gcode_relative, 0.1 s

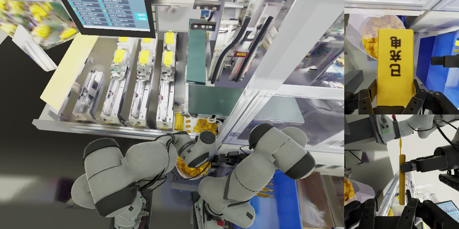R 257 -296 166, 5 99 -10, 20 9 98, 48. L 221 -194 179, -1 -15 -99, -5 -99 15, 69. Camera -86 3 1206, 52 2 -85, 6 -100 2

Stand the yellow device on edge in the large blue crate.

T1 G91 G1 X0.3 Y-0.1 Z0.1 A0.0 B0.0 C0.0 S48.0
T2 G91 G1 X0.4 Y0.1 Z-0.1 A0.0 B0.0 C0.0 S28.9
